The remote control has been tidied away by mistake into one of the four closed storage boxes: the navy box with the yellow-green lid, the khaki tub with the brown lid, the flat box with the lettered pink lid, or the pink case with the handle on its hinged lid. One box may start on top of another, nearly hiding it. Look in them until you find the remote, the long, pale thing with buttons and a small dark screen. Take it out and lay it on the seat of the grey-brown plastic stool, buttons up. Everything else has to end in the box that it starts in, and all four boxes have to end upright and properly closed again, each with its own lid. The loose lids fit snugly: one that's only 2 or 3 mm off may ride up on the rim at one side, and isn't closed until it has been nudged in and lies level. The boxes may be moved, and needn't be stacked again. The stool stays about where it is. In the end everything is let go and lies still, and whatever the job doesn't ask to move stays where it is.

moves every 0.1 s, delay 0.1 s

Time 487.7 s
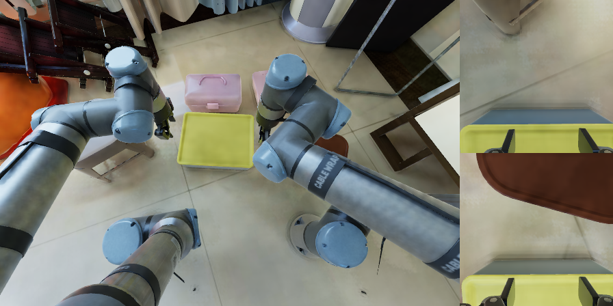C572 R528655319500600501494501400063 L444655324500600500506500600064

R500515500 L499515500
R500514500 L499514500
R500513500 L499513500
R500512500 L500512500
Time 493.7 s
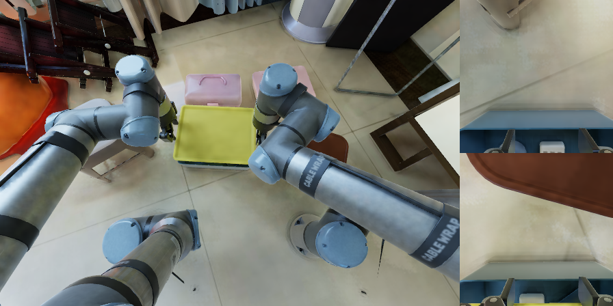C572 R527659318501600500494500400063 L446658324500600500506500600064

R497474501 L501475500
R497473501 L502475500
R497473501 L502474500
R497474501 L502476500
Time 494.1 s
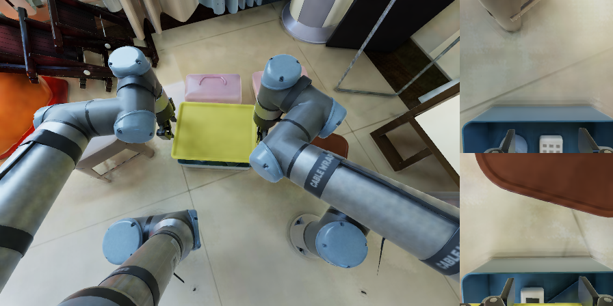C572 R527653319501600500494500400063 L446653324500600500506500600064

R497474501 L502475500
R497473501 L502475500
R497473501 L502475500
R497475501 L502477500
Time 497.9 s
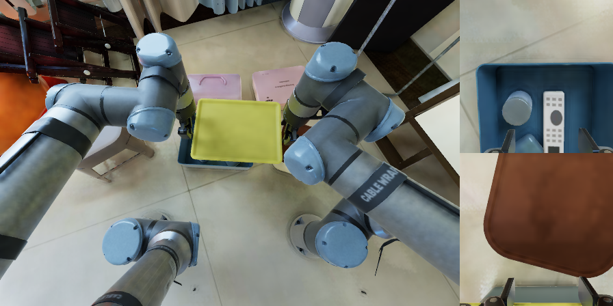C572 R548645315501600500494500400063 L467644320500600500506500600064

R521500496500501501500 L525500496
R522500495 L526500496
R523500495 L527501496
R521500495 L526501496
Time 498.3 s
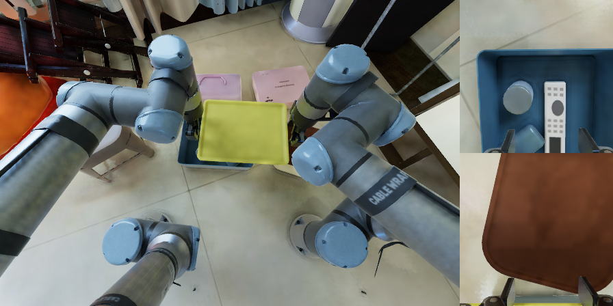C572 R553645314500600500493500400063 L473645319500600500506500600064

R522500495 L526501496
R521500495 L526500496
R522500496 L526500496
R522500495 L526500496
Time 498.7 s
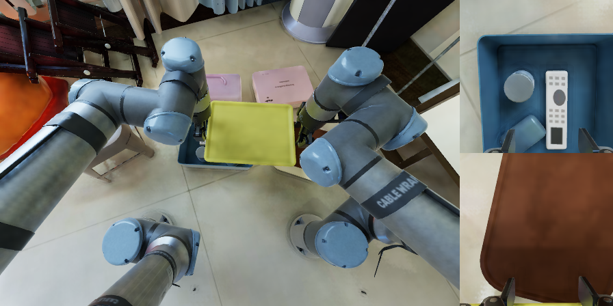C572 R559645313500600500493500400063 L478645318500600500506500600064

R521500496 L525500496
R521500496 L525500496
R521501495 L526500496500501500500
R522501495 L526500496
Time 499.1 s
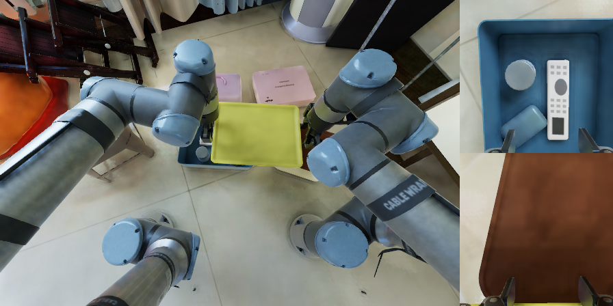C572 R564645312500600500493500400063 L484645317500600500506500600064

R523501495 L527501496
R521500496 L525501497
R521500496 L525501496
R521500496 L525500496
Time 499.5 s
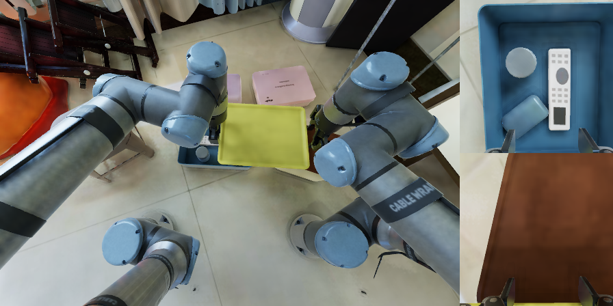C572 R570646311500600500493500400063 L489646316499600500507500600064

R522500496 L526500496
R522500495 L526500496
R521500496 L525500496
R521501495 L525500496
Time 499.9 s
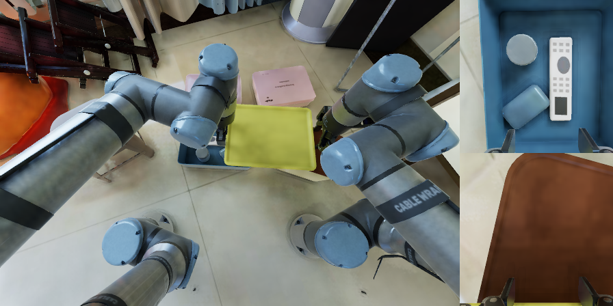C572 R575646310500600500493500400063 L495646315499600500507500600064

R522501495 L526500496
R522501495 L526500496
R523501495 L527501496
R521500496 L525501496
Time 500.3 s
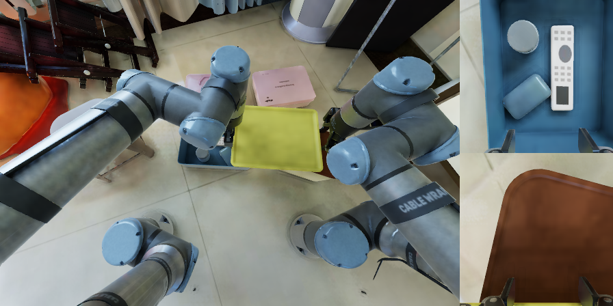C572 R581646308500600500493500400063 L501646314499600500507500600064

R521500496 L525500496
R521500496 L525500496
R522501495 L526500496
R523501495 L526500496
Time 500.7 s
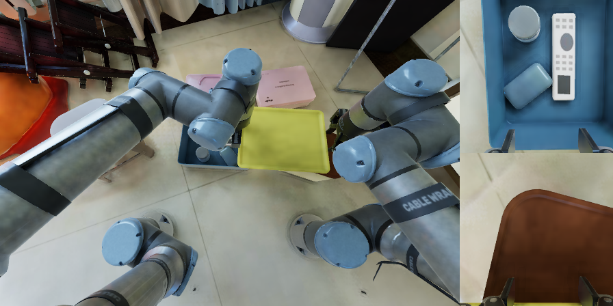C572 R586647307500600500493500400063 L506647313499600500507500600064

R521501495 L525500497
R521501496 L525500497
R522500496 L526500497
R522501496 L526500496
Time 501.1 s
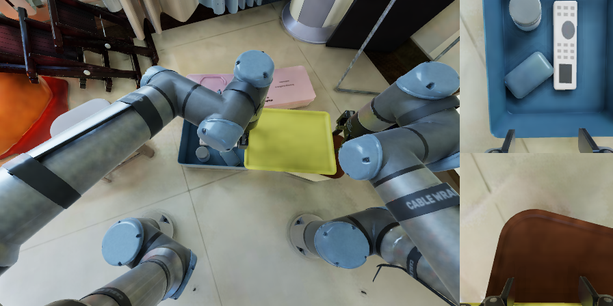C572 R592647306500600500493500400063 L511647312499600500507500600064

R523501496 L527500496
R521501496 L525500496
R522501496 L525500496
R522501495 L526500496
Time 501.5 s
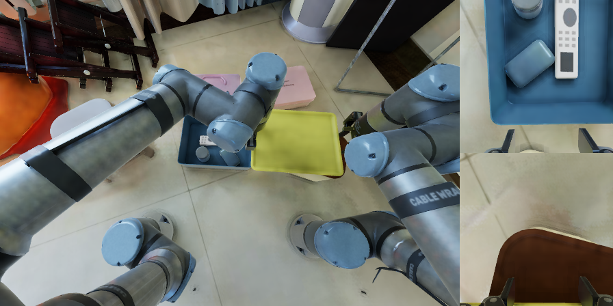C572 R598647305500600500493500400063 L517647311499600500507500600064

R522501495500501500500 L526500496
R523501495 L527500496
R521501496 L525500497
R522501496 L526500497
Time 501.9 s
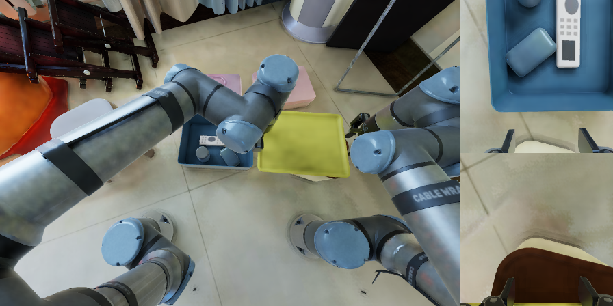C572 R603648304500600500492500400063 L523648310499600500507501600064

R521501497 L526500497500501499500
R521500497 L525500496
R520500497 L525500496
R519500497 L523500496
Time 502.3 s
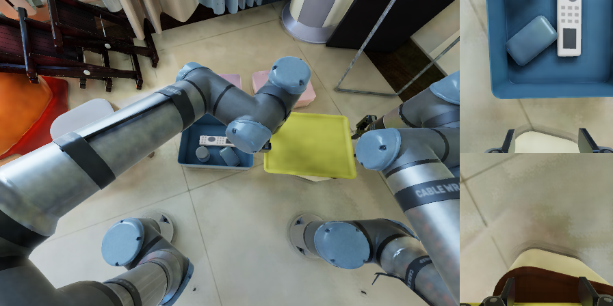C572 R609648303501600500492500400063 L528648309499600500508501600064

R516500498 L520500497
R513502499 L517502498
R510505499 L514505498
R508507500 L512507499
